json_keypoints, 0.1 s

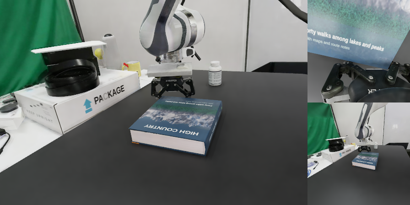R 661 -168 9, 2 -3 -100, 94 35 0, 90. Camera 325 425 326, 53 -75 -40, -84 -54 -12
{"arm": {"points": [659.4, -163.8, 128.5, 609.8, -187.0, 8.4, 712.7, -148.3, 8.7]}}

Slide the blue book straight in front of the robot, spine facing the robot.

{"arm": {"points": [623.8, -130.4, 134.5, 570.3, -146.1, 14.9, 675.6, -115.8, 14.1]}}
